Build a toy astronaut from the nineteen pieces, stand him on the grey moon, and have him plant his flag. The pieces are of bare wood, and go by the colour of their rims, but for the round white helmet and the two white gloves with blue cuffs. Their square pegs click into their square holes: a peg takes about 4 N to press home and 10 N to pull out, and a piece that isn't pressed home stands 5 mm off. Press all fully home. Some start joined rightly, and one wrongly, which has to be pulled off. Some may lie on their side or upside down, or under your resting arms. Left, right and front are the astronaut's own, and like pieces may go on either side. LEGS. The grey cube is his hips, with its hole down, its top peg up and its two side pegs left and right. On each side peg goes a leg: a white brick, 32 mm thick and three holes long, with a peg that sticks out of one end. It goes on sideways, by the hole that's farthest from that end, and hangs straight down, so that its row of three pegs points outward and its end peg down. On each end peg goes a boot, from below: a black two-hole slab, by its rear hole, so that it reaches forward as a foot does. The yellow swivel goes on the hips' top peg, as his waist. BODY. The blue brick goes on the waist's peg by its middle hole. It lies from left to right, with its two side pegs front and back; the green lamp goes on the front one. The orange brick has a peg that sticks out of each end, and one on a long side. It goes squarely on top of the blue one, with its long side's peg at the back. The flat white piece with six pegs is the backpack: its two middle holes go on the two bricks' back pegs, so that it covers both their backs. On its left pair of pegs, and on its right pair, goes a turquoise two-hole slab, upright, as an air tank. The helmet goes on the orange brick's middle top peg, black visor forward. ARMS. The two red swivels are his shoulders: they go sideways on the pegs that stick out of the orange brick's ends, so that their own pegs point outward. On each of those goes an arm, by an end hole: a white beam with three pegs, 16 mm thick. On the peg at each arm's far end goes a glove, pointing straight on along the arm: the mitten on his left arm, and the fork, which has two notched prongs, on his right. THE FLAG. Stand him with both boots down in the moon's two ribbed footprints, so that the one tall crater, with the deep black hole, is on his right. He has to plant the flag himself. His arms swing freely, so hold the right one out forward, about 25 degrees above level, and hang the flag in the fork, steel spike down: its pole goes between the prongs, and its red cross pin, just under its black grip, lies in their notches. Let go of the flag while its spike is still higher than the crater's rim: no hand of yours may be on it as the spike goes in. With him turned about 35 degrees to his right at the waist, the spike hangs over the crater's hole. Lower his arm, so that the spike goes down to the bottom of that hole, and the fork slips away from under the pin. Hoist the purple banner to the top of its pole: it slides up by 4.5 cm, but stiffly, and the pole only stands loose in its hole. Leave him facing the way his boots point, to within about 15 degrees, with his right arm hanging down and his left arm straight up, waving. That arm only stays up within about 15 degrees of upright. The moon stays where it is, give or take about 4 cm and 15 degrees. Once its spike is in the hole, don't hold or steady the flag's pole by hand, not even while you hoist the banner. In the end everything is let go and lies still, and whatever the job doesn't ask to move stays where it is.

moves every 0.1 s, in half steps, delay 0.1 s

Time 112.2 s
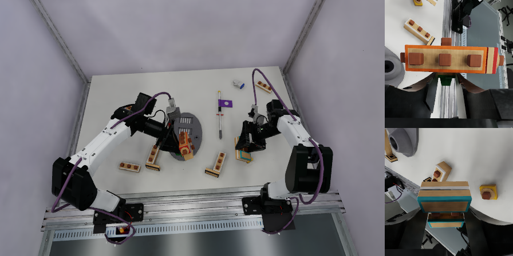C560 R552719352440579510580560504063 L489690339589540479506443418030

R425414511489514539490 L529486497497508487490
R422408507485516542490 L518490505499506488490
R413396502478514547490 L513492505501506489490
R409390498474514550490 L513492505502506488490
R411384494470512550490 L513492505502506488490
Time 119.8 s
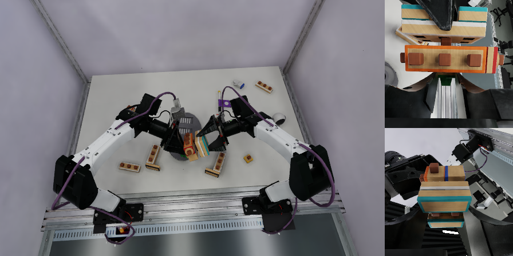C560 R506686343407530481536574444063 L494689338590536474501440420030

R495498497 L503494504
R497500496 L504494505
R497500496 L504494505
R497500496 L504492505
R497500496 L504494505
R497500496 L504494505
R497500496 L504494505
R497500496 L504494505
R497500496 L504494505
R497500496 L504494505
R495504493503498504490 L504494505
R493508492505496507490 L504494505
R492504489497498505490 L504492505
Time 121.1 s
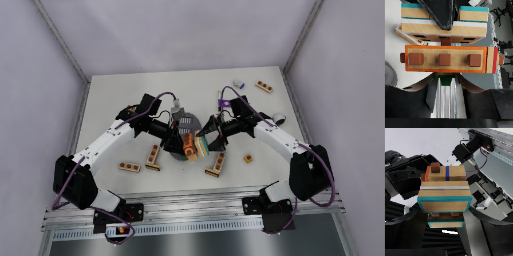C560 R506686343407530481536575444063 L493689337590536474502439421030

R493496487488500501490 L506490505505502494490
R497496489497500501490 L508488506506502492490
R498500490507496504490 L510486507507502490490
R498496490504498502490 L510486507509504491490
R497492494496500500490 L509486509509504491490
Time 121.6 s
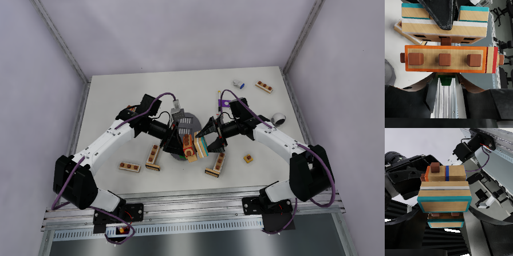C560 R506687343406528480534574442063 L493690337589537474503438422030

R497492494497498501490 L509486509509504491490
R497494496504498502490 L509484509509502491490
R497494496505496503490 L509484509509502491490
R497494496505496503490 L510484507507502490490
R497494496505496503490 L509484509509502491490
R497494496505498503490 L511486510509502491490
R497494496505496503490 L511486510509504491490
R497494496505496503490 L509486509509504491490
R497494496505496503490 L509484509509502491490
R497494496505498503490 L510484507507502490490
R497494496 L510484507507502490490
R497494496 L510484507509502491490
R498494495505496503490 L510486507509504491490
R498494495505496503490 L512486508509504491490
R498496495 L512486508507504490490
R513494500503496504490 L512486508507502490490
R526494507501496507490 L512486508507502490490
